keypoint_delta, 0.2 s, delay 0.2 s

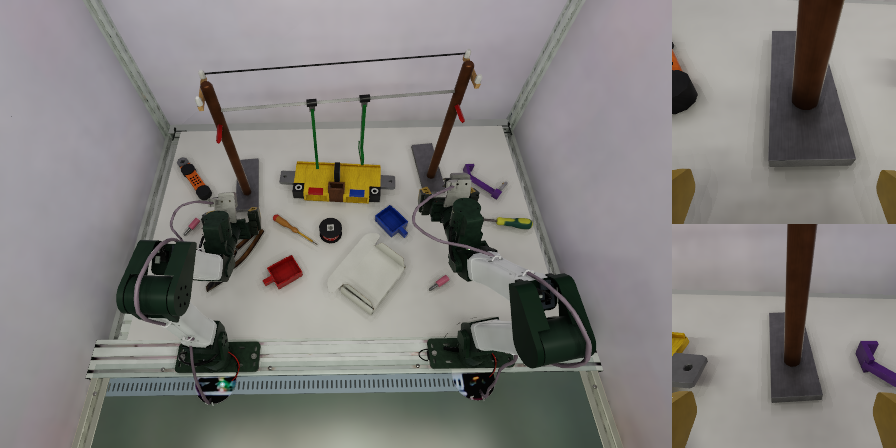R 272 803 555, 0 28 96, 100 -2 1, 87. L -297 894 548, -5 44 90, 100 -3 6, 93. Camera 950, -1 87 50, 100 1 0

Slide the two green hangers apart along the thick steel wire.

R447465520510499502497500499
